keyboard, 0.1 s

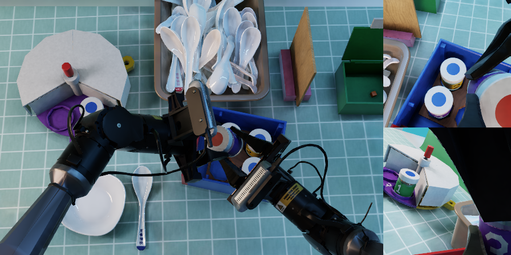R 63 850 269, -70 11 70, 60 -44 67, 44. L 41 818 266, 73 66 15, 20 0 -98, 46. Camera 1034, 0 94 33, 100 0 0

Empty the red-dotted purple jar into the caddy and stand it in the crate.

R> a1 r3 i1 x44 L> x46
